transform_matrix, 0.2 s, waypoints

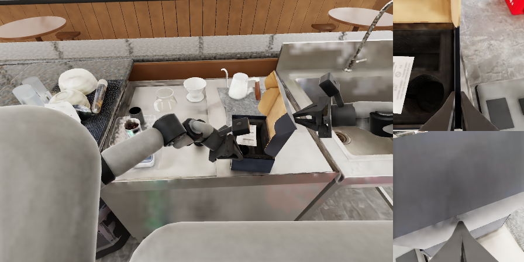R 465 -204 184, 41 79 -45, 88 -47 -2, 0. L 416 -62 75, -10 -76 -64, -99 13 0, 6. Base. Camera 61 59 550, 70 1 -72, 0 -100 -2
right matrix: 0.224 0.882 0.415 0.465 0.385 -0.471 0.794 -0.204 0.895 -0.018 -0.445 0.184; gripper: 0.000
left matrix: -0.083 -0.992 -0.097 0.416 -0.635 0.127 -0.762 -0.062 0.768 -0.002 -0.640 0.075; gripper: 0.006
base: 0.000 0.000 0.000

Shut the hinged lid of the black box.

right matrix: 0.223 0.899 0.376 0.471 0.419 -0.437 0.796 -0.185 0.880 -0.020 -0.474 0.181
left matrix: -0.082 -0.991 -0.104 0.414 -0.634 0.132 -0.762 -0.064 0.769 0.004 -0.639 0.076; gripper: 0.000
base: 0.000 0.000 -0.001
